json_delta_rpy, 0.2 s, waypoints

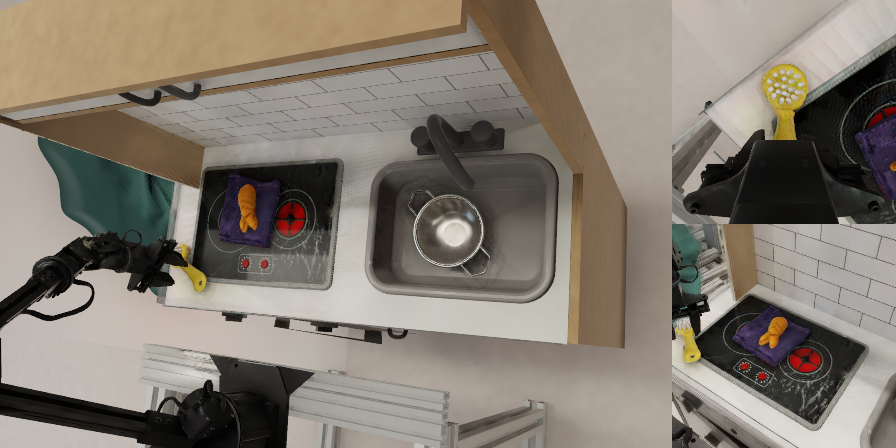R 202 197 45, 0 0 -100, 81 -59 0, 32. Camera 152 -501 696, 16 52 -84, 10 -85 -51

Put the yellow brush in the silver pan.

{"arm": {"position": {"x": 1.7, "y": 0.2, "z": -6.9}, "rotation": {"roll": 0.2, "pitch": -0.2, "yaw": -0.1}, "grip": 0.58}}
